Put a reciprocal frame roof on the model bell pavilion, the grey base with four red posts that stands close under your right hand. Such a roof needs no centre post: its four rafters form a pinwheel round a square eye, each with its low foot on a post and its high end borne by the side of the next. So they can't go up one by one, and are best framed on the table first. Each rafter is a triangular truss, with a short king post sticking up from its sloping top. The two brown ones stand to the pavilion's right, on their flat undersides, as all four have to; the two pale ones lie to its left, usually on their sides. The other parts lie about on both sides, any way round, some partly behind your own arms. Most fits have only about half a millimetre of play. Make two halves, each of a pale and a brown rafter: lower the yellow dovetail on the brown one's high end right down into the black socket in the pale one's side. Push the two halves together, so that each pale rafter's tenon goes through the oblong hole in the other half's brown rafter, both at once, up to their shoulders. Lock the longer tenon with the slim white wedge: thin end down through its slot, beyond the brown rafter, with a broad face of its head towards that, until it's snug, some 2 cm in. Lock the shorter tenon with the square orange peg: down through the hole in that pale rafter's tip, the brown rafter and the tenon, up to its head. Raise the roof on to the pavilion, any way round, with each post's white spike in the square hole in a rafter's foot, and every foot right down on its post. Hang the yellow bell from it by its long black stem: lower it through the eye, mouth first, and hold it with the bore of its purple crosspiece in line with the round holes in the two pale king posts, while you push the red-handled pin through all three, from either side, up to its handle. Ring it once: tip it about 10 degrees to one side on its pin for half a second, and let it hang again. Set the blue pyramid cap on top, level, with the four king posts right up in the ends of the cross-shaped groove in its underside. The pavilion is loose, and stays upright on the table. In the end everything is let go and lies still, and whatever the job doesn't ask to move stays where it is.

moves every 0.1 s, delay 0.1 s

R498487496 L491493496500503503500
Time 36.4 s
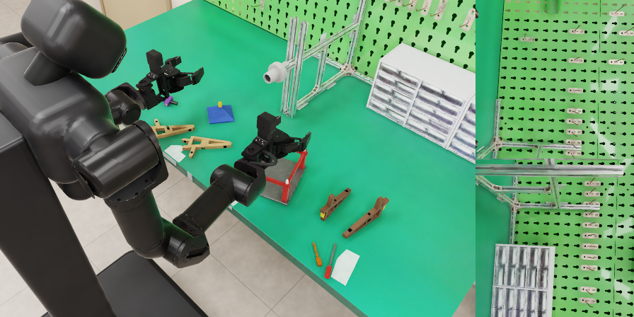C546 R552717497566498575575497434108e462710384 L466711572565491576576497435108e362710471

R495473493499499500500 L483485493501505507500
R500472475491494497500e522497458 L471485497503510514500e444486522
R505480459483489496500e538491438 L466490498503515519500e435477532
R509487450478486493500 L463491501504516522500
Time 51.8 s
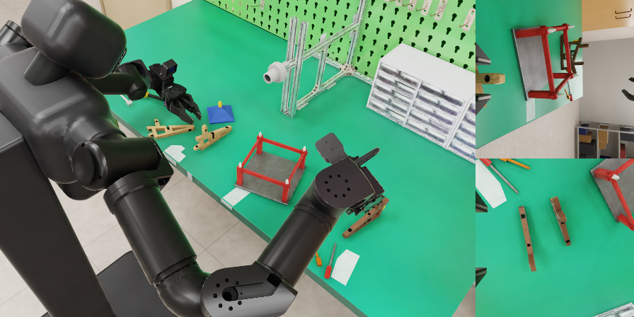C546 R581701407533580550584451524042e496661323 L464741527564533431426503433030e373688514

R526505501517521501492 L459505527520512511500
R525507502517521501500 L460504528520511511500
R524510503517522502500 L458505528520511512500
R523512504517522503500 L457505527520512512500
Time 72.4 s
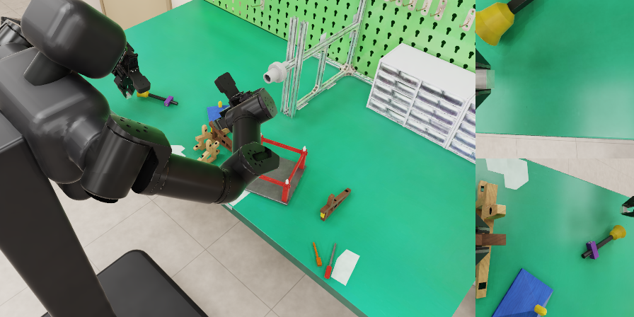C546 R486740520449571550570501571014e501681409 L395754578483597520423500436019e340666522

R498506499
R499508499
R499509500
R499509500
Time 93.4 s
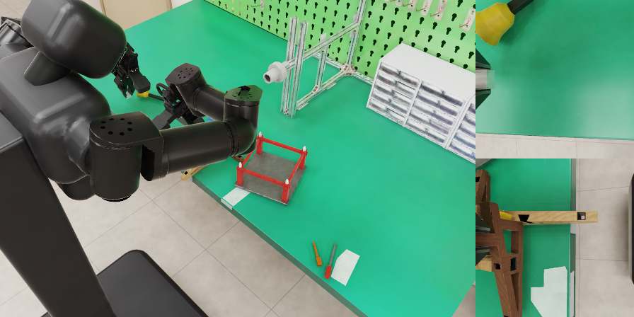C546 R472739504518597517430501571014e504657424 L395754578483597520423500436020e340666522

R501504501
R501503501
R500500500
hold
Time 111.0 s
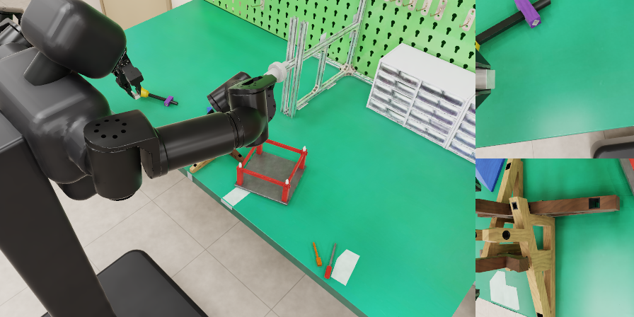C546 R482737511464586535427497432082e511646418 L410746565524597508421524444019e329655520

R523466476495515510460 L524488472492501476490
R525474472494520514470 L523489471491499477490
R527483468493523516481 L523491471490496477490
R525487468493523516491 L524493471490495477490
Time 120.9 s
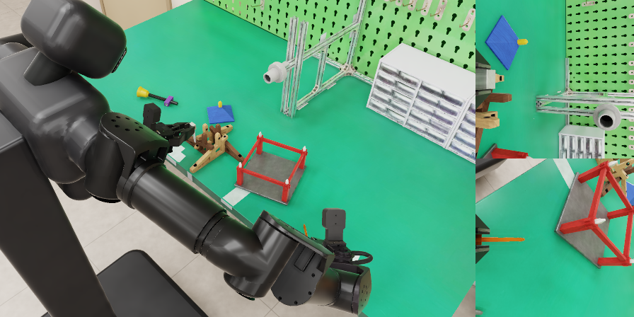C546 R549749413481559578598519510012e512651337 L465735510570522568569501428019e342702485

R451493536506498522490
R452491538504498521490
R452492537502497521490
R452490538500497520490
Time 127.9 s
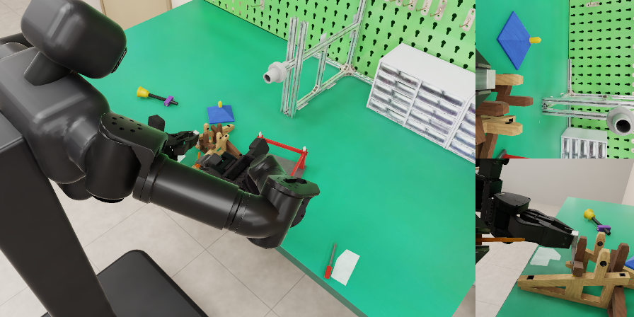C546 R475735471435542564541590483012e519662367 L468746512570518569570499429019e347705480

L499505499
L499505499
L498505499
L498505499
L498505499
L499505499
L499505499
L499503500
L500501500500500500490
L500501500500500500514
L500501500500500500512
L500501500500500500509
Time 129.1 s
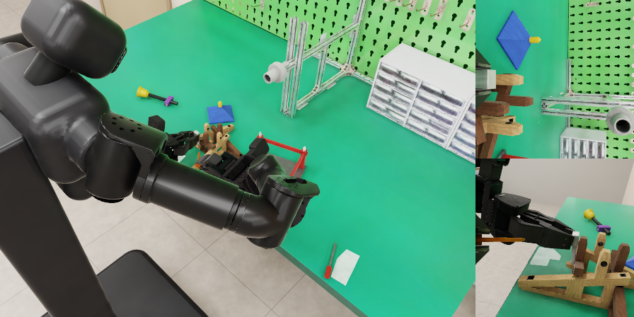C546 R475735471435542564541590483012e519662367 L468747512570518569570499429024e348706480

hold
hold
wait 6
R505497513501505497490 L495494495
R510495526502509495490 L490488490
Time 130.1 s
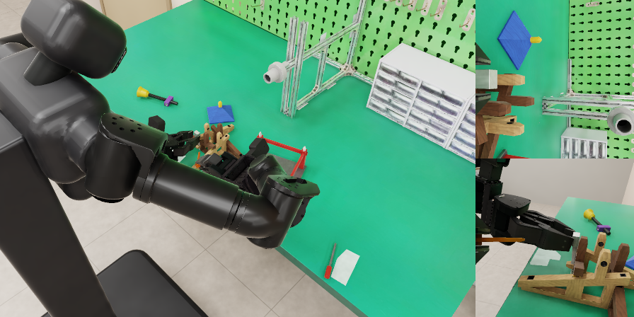C546 R475735472437542565541589482012e519663367 L468746512570518569570499429029e347705480

R513489539503514495490 L485485486499503502505
R517486548503517494490 L483482484498506504505
R519482550502520496490 L487481490496513508500
R522480551501524499490 L492483494494520511500
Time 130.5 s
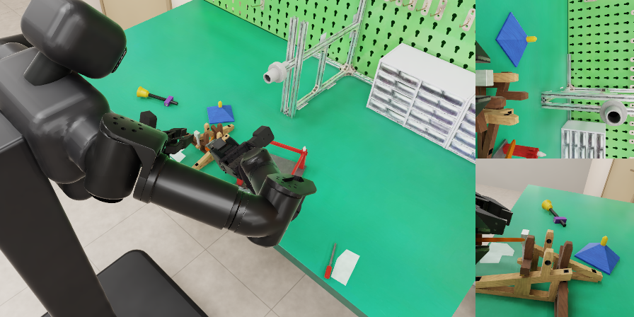C546 R483732489457545578544586474012e519665370 L463740506574523563565500424033e340700485

R522482544498524503490e493518512 L494479501496522510500
R521483538496524506490e492519514 L495477503497521510500
R520486531495523509490 L495479504497520510500
R516489525493521512490 L497478504497520509500
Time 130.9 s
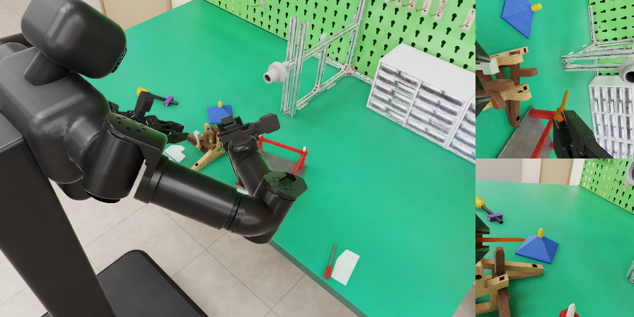C546 R496725507489550586523586454012e516671376 L460734503585543531534500406034e331685502

R515493519491520514490 L498485506499511505500
R512493516491518515490 L501491507
R508496512491516517490
R507498509490515518490
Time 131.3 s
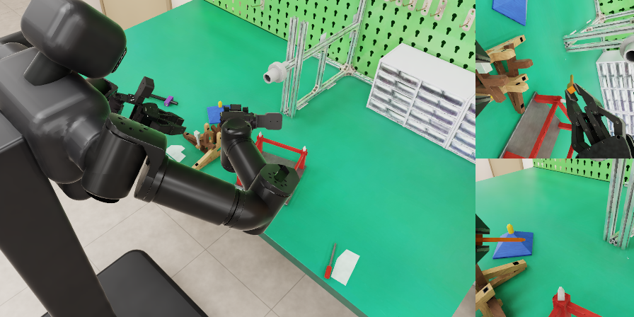C546 R502724513499561579489579439012e514675384 L459730505586547522525500403034e330677509

R505501506489513520490
R502501505490511521490e487517514
R500502503490510521490e483521513
R495505501489509523490
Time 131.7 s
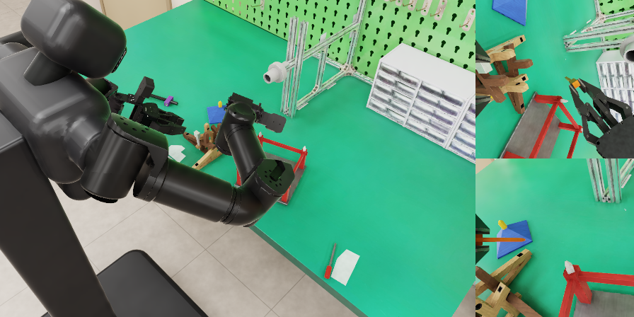C546 R503725514491573568457559432012e510678390 L459730505585547522525500403034e330677509

R492504499489507524490
R492501500490506523490e484515515
R491500500491505523490e480518516
R485501499491505526490
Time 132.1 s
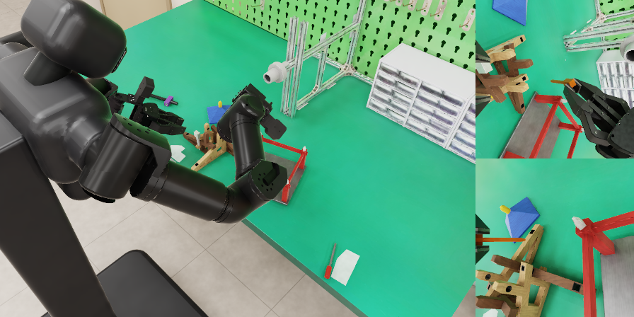C546 R499726513473576559438532429012e505683396 L459730505585547522525500403034e330677509

R486500498492503525490
R488497499493502523490e483509517
R494498500496502513490e487508511
R498500502499501504490
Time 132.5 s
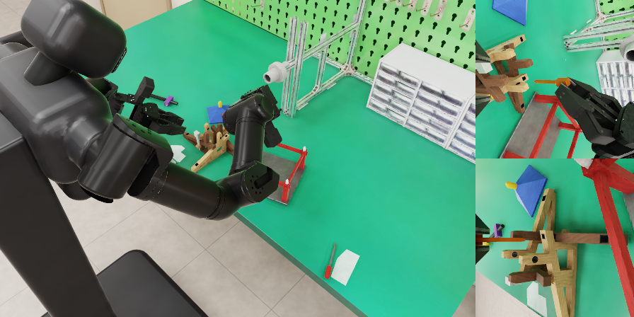C546 R493726512449569551429500430012e499687401 L459730505585547522525500403034e330677509

hold
hold
hold
hold
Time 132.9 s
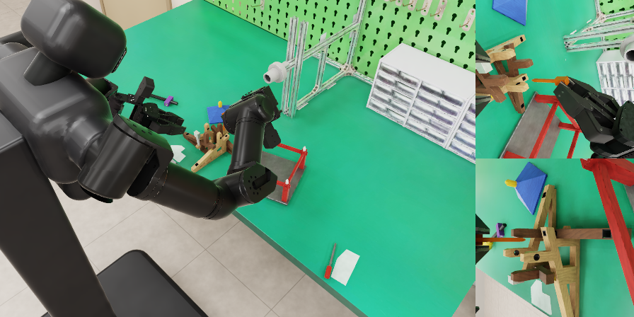C546 R493726512449569551429500430012e498687402 L459730505585547522525500403034e330677509

R503503503500501499490
R505507506
R503506504
R501506502e486510506
R500507501e483512506
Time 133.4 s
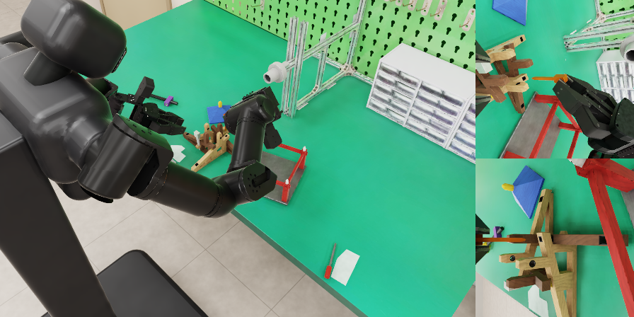C546 R496728514451571551429502430012e497688404 L459730505585547522525500403034e330677509

R495508501
R499508499
R501508499
R500509500e492505502
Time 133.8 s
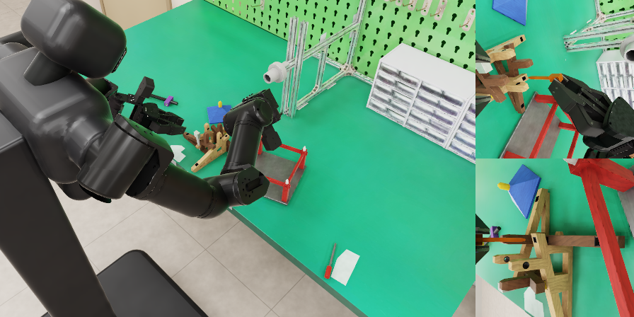C546 R495731514450570552429501430012e493690405 L459730505585547522525500403034e330677509

R500506500e493505502
R498502500
hold
hold
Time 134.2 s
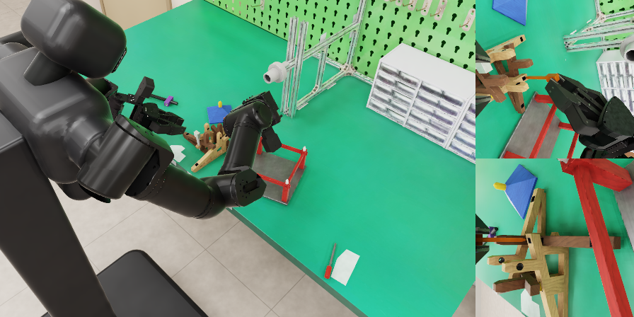C546 R495732514450570552428501430012e492691406 L459730505585547522525500403034e330677509

R500502498
R499503497
R500504498
R501505499
R501507500
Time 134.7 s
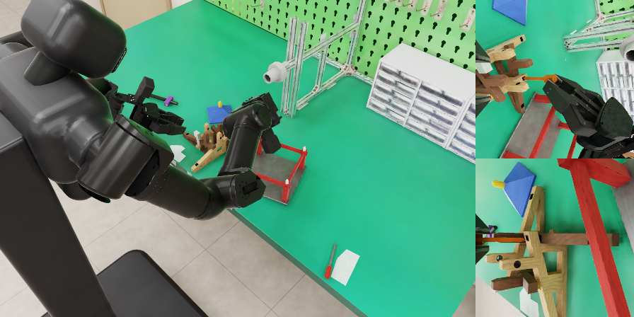C546 R494734514450569552429500430012e492692405 L459730505585547522525500403034e330677509

R500507500
R500507500
R500508500
R499507499
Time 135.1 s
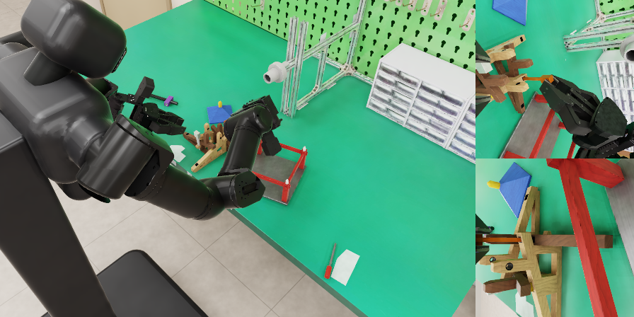C546 R495736514450569552428501430012e491692405 L459730505585547522525500403034e330677509

R499507499
R499508500
R499508500
R499508499
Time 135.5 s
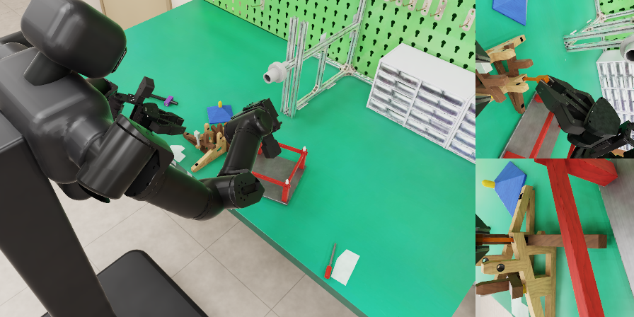C546 R495738514450569552428501430012e491692405 L459730505585547522525500403034e330677509

R499508499
R499508500
R499508500
R499508500
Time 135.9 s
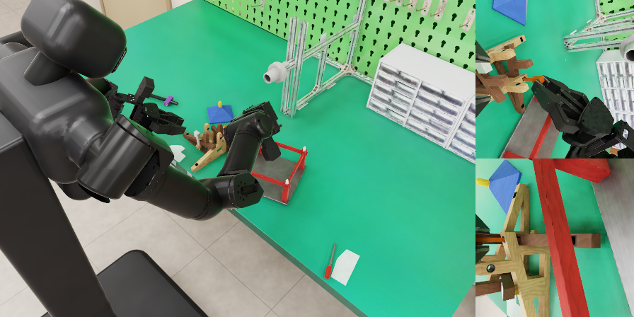C546 R495742513450569552428500430012e490693406 L459730505585547522525500403034e330677509

R499507500e494503502
R499507499e494503502
R499507500
R500507500
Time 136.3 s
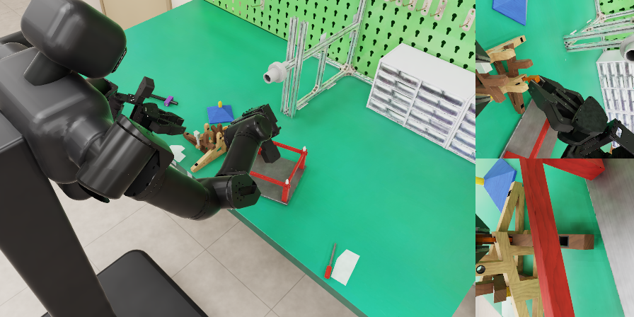C546 R495744513450569552429500430012e489693406 L459730505585547522525500403034e330677509

R499507500
R500507500
R500506500
R499506500
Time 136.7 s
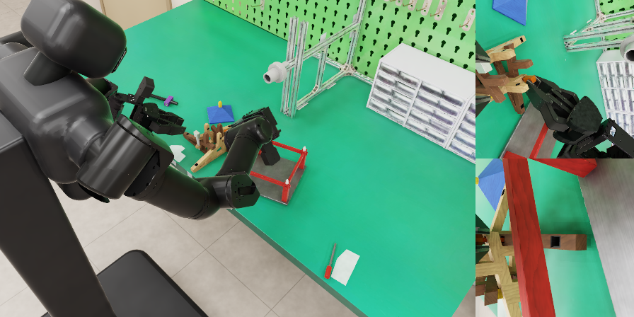C546 R495746513450569552428500430012e489693407 L459730505585547522525500403034e330677509

R499504500
R500502500
R499502499
R499502499
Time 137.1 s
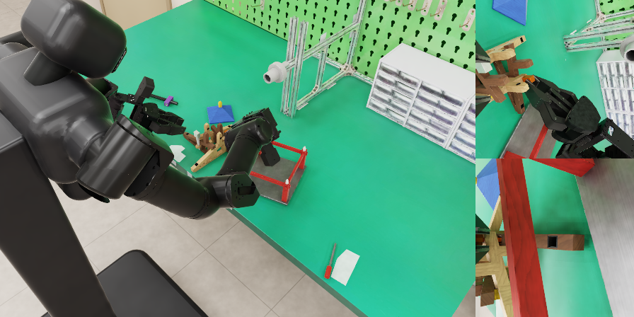C546 R495747514450569552428501430012e488693407 L459730505585547522525500403034e330677509

R499502499
R500502499
R500502499
R499502499
R500501499
R500500499
R500500499500500500514
R500500500500500500506
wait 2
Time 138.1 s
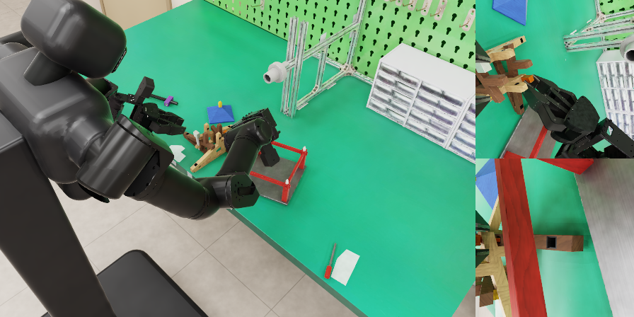C546 R494747513450569552428500430018e488693407 L459730505585547522525500403034e330677509

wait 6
L507495509510500496500
L514491519520501492500
L517492518523503491500
L518492514524506491500
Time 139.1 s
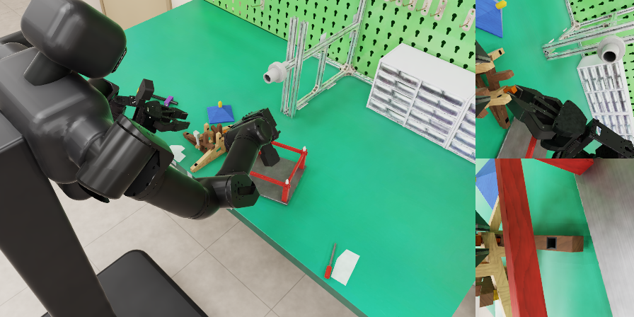C546 R494747513450569552428500430018e489693406 L465726511590531530524522405034e332680508

R504491496 L518493506524508491500
R508482493 L517494503523509492500
R512478492503500494540 L515495497522511492500
R513478492504499487540 L514495496523513492500
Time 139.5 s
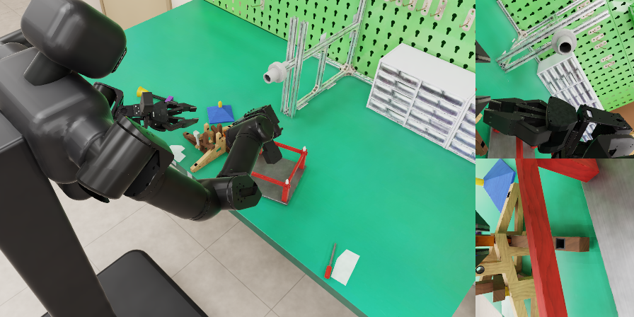C546 R497741512452570553429504430029e490694403 L472721511597508523516551416034e337684507

R510484496507498480540 L511499492522514493500
R506490501509497475540 L510499492522514493500
R500493502510495474539 L508502490521515493500
R499490504511494474525 L506503489521516494500
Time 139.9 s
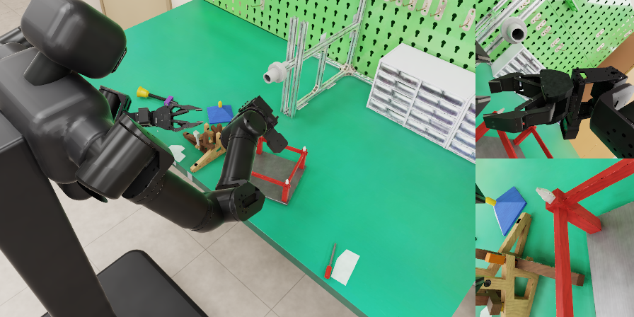C546 R502734513476576561438536430087e492695396 L476720506600492500506575434034e343686509

R498488505511493475511 L503506489521516495500
R497487506511492476500 L501507490521517495500
R495485507511491476500 L499510491521517496500
R493484507511490476500 L498510493520517496500
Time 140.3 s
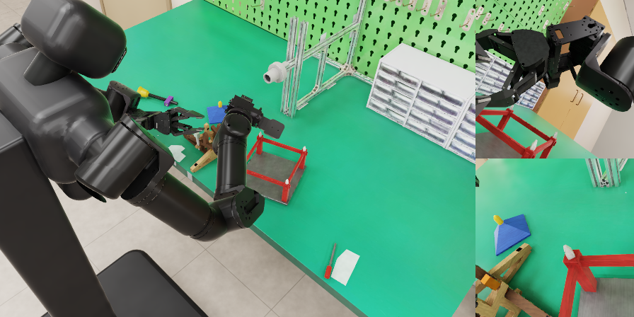C546 R502727516497569572465567435098e494696390 L476723499595489471499592460034e351686512

R490483508511489477500 L496512495520518497500
R489483509512488477500 L495513497521518497500
R487482509512487477500 L493511501520518498500
R485484508511487478500 L491510502520518499500
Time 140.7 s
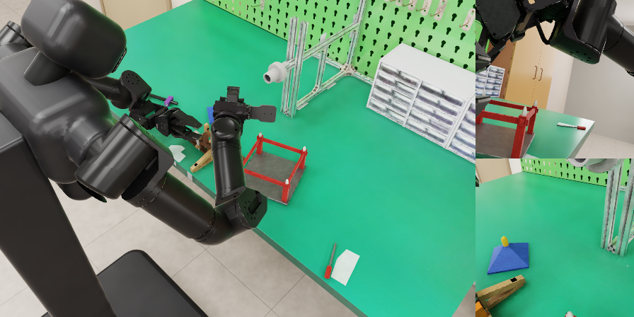C546 R499720520505556583497583444098e496694387 L473728496584496447496599486034e359684517

R482484508510485478500 L489507507521518499500
R479486508510484478500 L488505509521518500500
R479487507510483479500e506494500 L488503515521518501500
R477490505508483479500e507494501 L487502517521518502500
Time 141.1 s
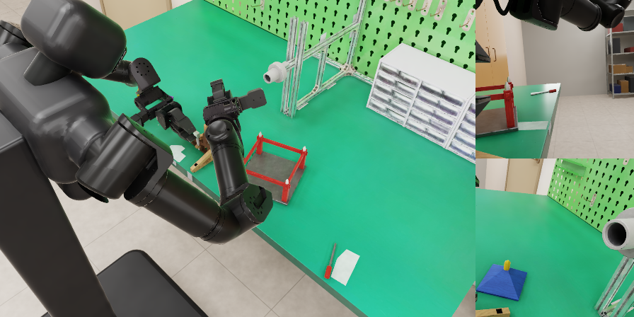C546 R489712524500539592541584465098e500691386 L466733498564518425498598522034e368676523

R478494503507483480500 L487502523521518502500
R476496502507481480500 L486502525521518503500
R477500500505480480500 L486503531522516504500
R478502499504480480500 L486503534522516504500
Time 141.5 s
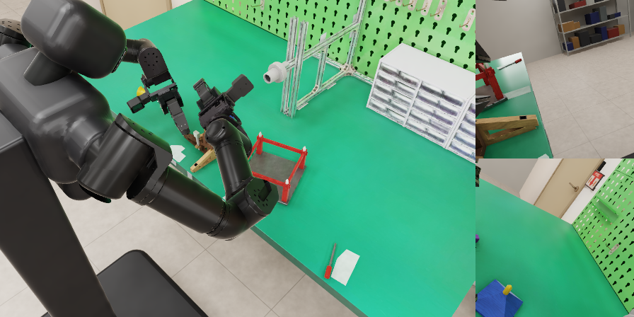C546 R479710525484531594571570489098e504687387 L459736508542545421503586551034e375666527

R480505497503480480500 L486504538523516505500
R480509495501480480500 L486504540523515506500
R483512493500479480500 L487504545523514507500
R486513493499479480500 L487505548523514507500
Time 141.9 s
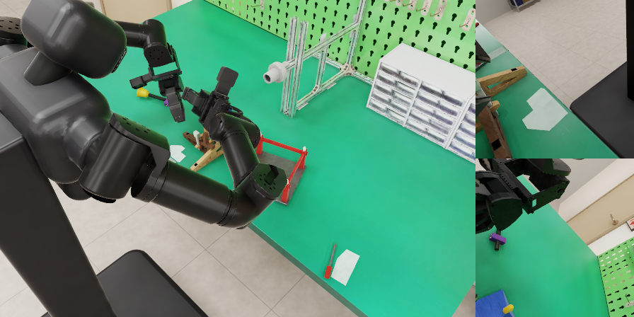C546 R471712524468535588586549512098e508681391 L454739523522570432510568573034e380658530

R492517492496480480500 L489505553524513507500
R493518491495479480500 L488506555524512508500
R499519491493480480500 L489507556524511508500
R503521491492481480500e503478524 L489508558524510509500
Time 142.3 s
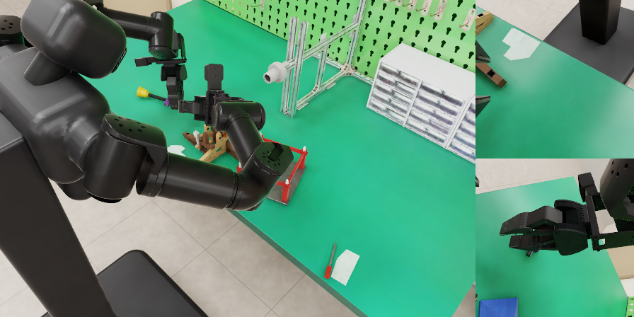C546 R467721519454554570589523540098e512670399 L448742548501593463522536591034e388651530

R510521492490482480500e500477526 L490508559525508509500
R514521492488483480500 L492508558525508509500
R523518494487485479500 L493507548521506508500
R528517494486486479500 L494507539517504506500
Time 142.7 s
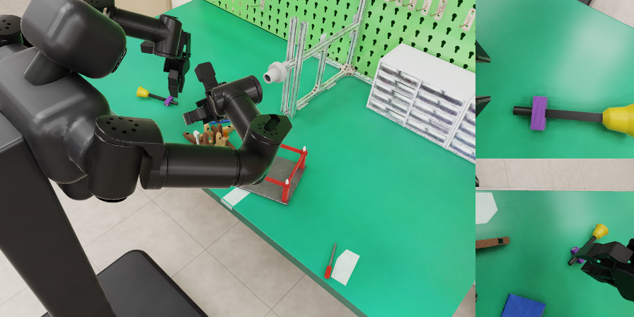C546 R472731515458577547580507560098e512660411 L445745571487599498530506595034e395650528

R532514496486488480500 L496504521509502503500
R534512498486490480500 L497503505
R521505500492495488500 L498502500
R506500501498499496500 L498502500
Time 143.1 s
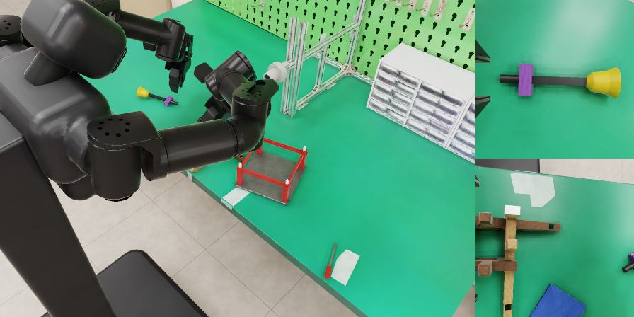C546 R484735514473592528572500570098e508651421 L445746577485599506532499595034e398651527

R501501499 L498502500
R501502499 L498502500
R501502499 L498501500
R500501499
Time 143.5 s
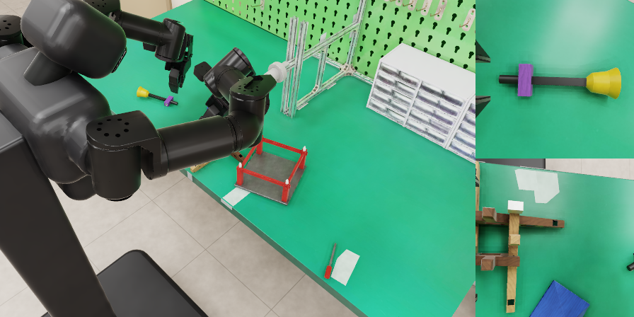C546 R484735513474593527572500569098e507651423 L444746576484599506532499595034e398653526

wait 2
R500509501500501500500 L498515501500501501500
R499516502500503500500 L497529501500503501500
R497521501 L496535499
R495521502 L495533499
R496521503 L496525499
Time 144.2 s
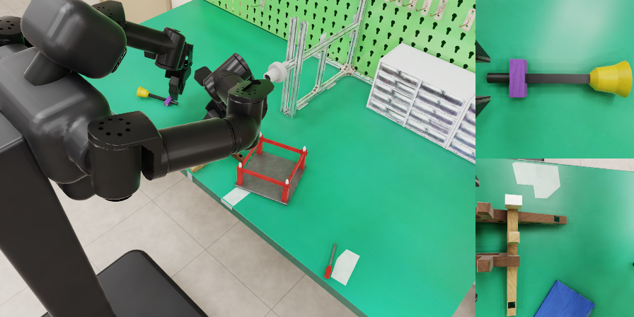C546 R483742515475593528574500568098e505654424 L443758577484598507534499594034e401659523

R496521502 L498518499
R496520502 L500511500
R496520502 L500509499
R497516501 L500505499
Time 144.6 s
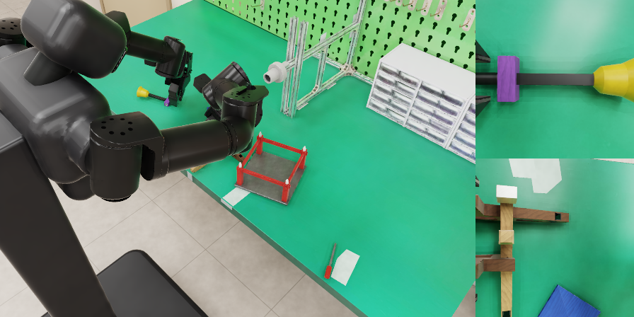C546 R482749516475593528574500568098e502658426 L442764578484598507534499594034e404664520

R497513501 L501502499
R499507501499500500474e495510500 L502500499499501499466
R499503499499500500474e498507499 L502500499499501499466
R497501500500501502481 L501499500500500500479
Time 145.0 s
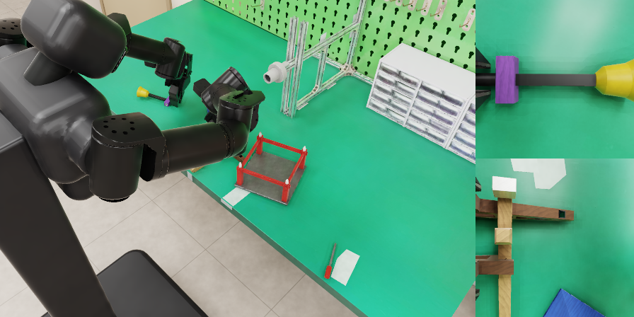C546 R482753516475593527574500568077e500661427 L442765577484599506535500594013e404664519

R499500500500500501495 L501499500500500500488
R499500500500500500495 L501499500500500500488
R499500500500500500495 L501499500500500500488
R499497500500500500505 L501495500
R500492500 L501490500
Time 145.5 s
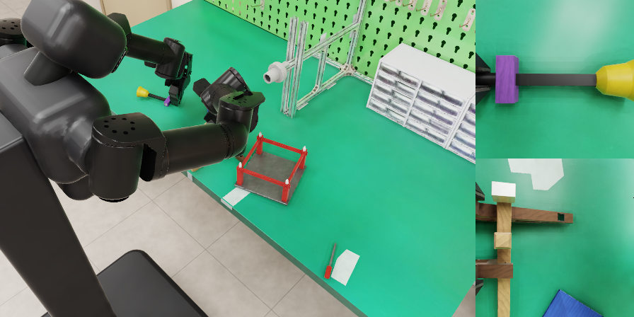C546 R482753516475593527574500568077e500661426 L442764577484598506535500594013e404664519

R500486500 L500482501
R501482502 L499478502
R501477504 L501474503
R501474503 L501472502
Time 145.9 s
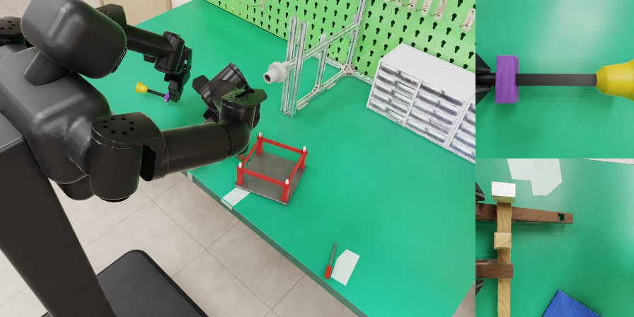C546 R481748515474593526574501568077e502659426 L442756577484598506534500594013e400658524

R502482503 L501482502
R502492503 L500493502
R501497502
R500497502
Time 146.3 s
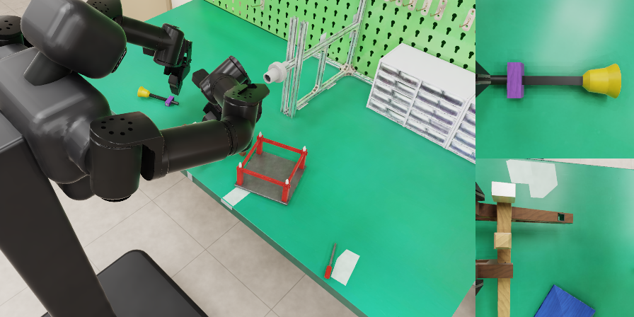C546 R481744516474593527574501568077e503657425 L443752577484599506535500594000e398654526

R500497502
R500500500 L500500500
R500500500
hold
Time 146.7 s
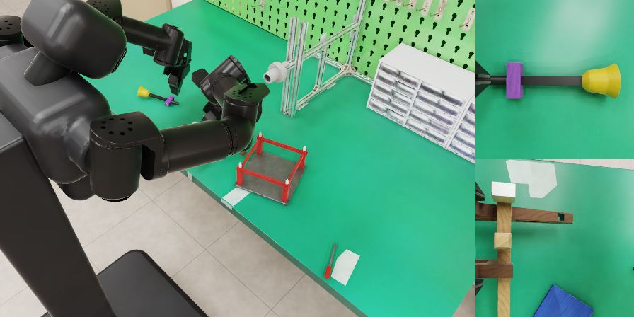C546 R482743516475593527574501568077e503656425 L443752577484599506535500594000e398654526

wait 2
L501503500500500500532
L502506500500500500532
L502507498500500500525
L502508498500500500508
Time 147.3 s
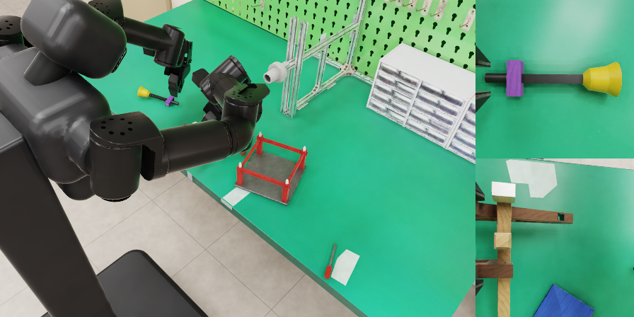C546 R482743516474593527574500568077e503656425 L443753577484598507534499594028e399655525

L502508499
L502507498
L502507498
L502508499
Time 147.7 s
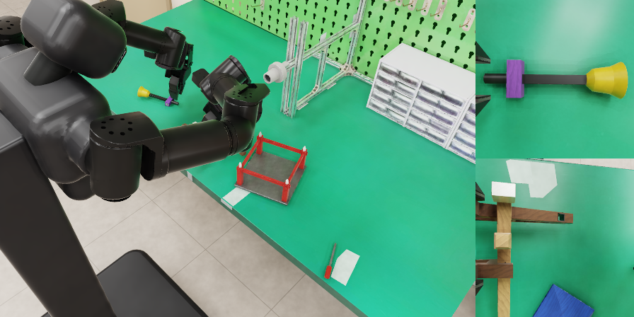C546 R482743516474593527574500568077e503656425 L444755577484598507534499594032e401657524

L501508499
L500508499
L500509499
L500508498
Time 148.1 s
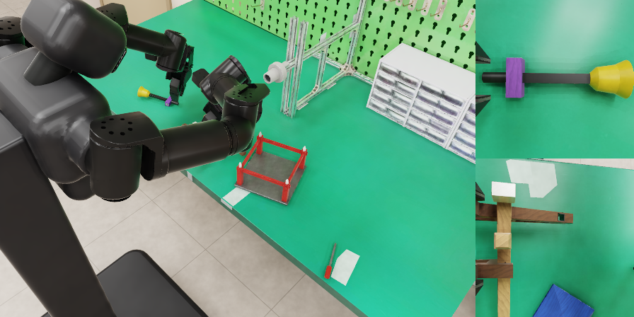C546 R482743516474593527574500568077e503656425 L444758577484598507534499594032e403659522

L500508498
L500508499
L499508499
L499508499
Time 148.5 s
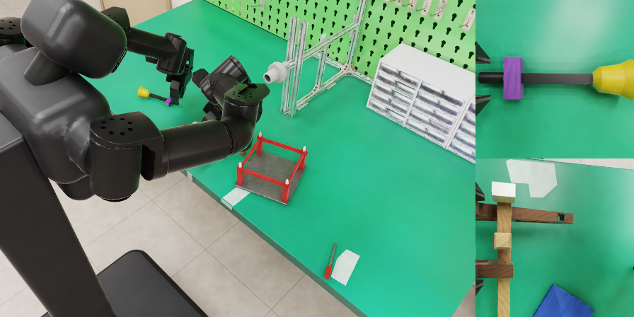C546 R482743516474593527574500568077e503656425 L444760577484598507534499594032e404661520

L500508499
L500508499
L499508499
L499508499
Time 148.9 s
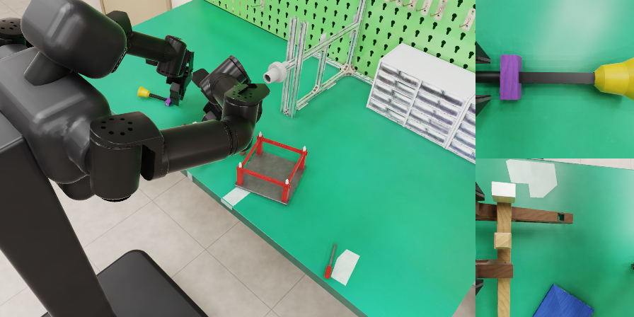C546 R482743516474593527574500568077e503656425 L444763578484598507534499594032e406664519

L500507498
L500506498
L500506498
L499506498
